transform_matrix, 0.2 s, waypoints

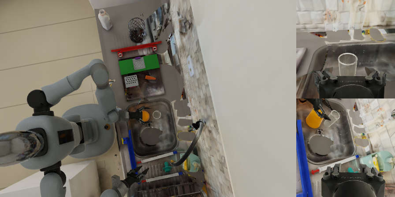R 468 -285 192, 67 24 -70, 74 -26 62, 51. L 582 22 0, 89 -16 -42, -18 -98 0, 88. Camera 537 16 1456, 3 9 -100, 98 -19 1
right matrix: 0.036 0.740 0.672 0.468 0.936 -0.261 0.238 -0.285 0.351 0.620 -0.702 0.192; gripper: 0.051
left matrix: 0.414 -0.180 0.892 0.582 -0.075 -0.984 -0.164 0.022 0.907 0.001 -0.421 0.000; gripper: 0.088

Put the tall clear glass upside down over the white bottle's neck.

right matrix: 0.037 0.739 0.672 0.468 0.934 -0.265 0.239 -0.285 0.355 0.619 -0.701 0.192; gripper: 0.050
left matrix: 0.424 -0.176 0.889 0.606 -0.077 -0.984 -0.158 0.021 0.902 -0.002 -0.431 -0.011
